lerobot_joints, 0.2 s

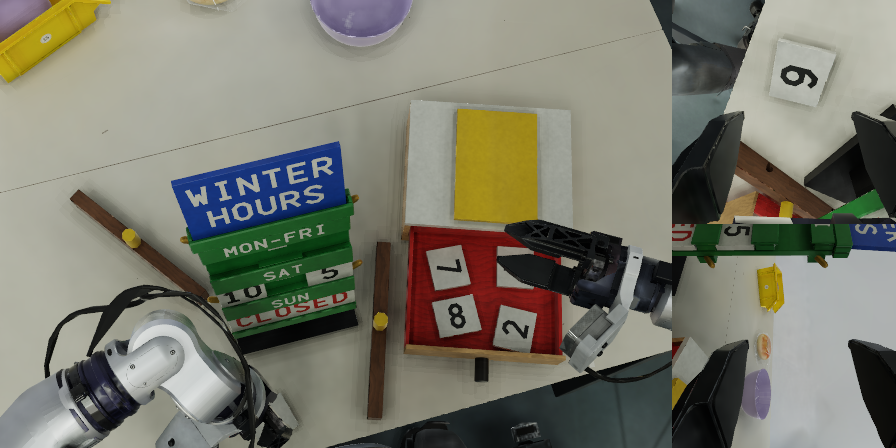R joints -38 -110 61 9 -22 -68 -48, 245 -203 217, 55 83 -13, 21 1 98, 57. L joints -77 51 -62 -19 36 -81 -55, 173 65 63, -7 -17 -98, 89 44 -14, 62. Camera 77 9 939, 30 -8 -95, -24 -97 0
{"right_j1.pos": -38.4, "right_j2.pos": -110.4, "right_j3.pos": 60.9, "right_j4.pos": 9.0, "right_j5.pos": -21.9, "right_j6.pos": -67.7, "right_j7.pos": -48.0, "right_grip.pos": 69, "left_j1.pos": -76.8, "left_j2.pos": 51.4, "left_j3.pos": -61.7, "left_j4.pos": -18.9, "left_j5.pos": 36.1, "left_j6.pos": -80.6, "left_j7.pos": -54.8, "left_grip.pos": 75}

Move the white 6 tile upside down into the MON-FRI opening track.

{"right_j1.pos": -38.4, "right_j2.pos": -110.4, "right_j3.pos": 60.9, "right_j4.pos": 9.0, "right_j5.pos": -21.9, "right_j6.pos": -67.7, "right_j7.pos": -48.0, "right_grip.pos": 71, "left_j1.pos": -84.3, "left_j2.pos": 47.1, "left_j3.pos": -71.7, "left_j4.pos": -20.6, "left_j5.pos": 37.4, "left_j6.pos": -78.1, "left_j7.pos": -56.0, "left_grip.pos": 76}
